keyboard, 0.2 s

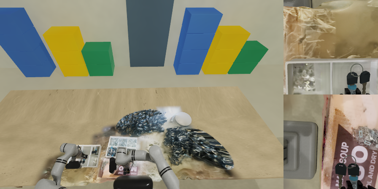R -92 1176 292, 7 100 1, -13 0 99, 13. L -466 1180 375, -1 99 14, -100 -1 0, 12. Camera 1208, 1 73 68, 100 -1 0

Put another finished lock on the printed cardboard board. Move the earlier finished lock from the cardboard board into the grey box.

R> d2 x13 L> f5 x12
